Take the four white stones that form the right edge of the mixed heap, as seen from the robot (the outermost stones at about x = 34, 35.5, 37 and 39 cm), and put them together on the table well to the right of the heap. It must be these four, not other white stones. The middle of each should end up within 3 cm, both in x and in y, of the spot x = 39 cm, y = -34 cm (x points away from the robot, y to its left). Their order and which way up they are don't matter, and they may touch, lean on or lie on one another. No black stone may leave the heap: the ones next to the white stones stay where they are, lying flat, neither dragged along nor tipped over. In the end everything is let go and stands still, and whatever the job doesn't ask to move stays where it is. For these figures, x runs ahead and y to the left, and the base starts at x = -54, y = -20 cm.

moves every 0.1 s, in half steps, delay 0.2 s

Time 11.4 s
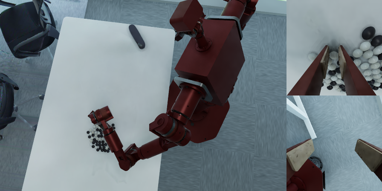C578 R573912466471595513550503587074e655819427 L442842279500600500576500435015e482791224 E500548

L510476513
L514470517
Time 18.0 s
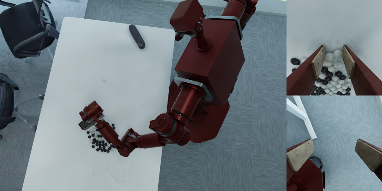C578 R573912466471595513550503587074e655819427 L429842282499600500579501561030e480798241 E500548

L488480511
L496494505
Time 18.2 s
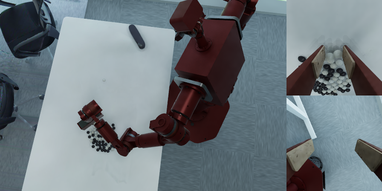C578 R573912466471595513550503587074e655819427 L428839283499600499579501561030e478797242 E500548

hold
hold
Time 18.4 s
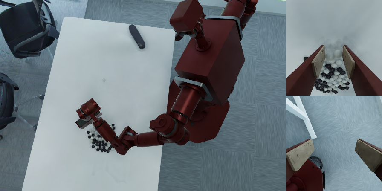C578 R573912466471595513550503587074e655819427 L427837284498600500579502561029e477796244 E500548

hold
L503500526500498500500
L507500549500496500500
L510498588502494499500
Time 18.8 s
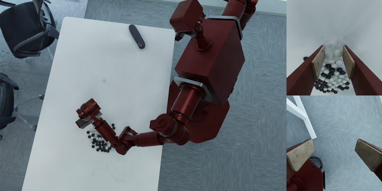C578 R573912466471595513550503587074e655819427 L427837285499600500579501562029e477796244 E500548

L511496620500492500500
L511494633500492500500
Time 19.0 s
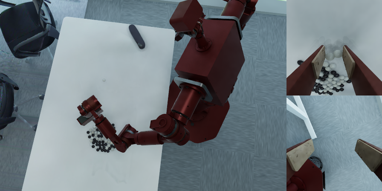C578 R572912466471595513549503587074e655819427 L429837294500600500576500565029e476796251 E500548

L512494635500492500500
L513496636500490500500
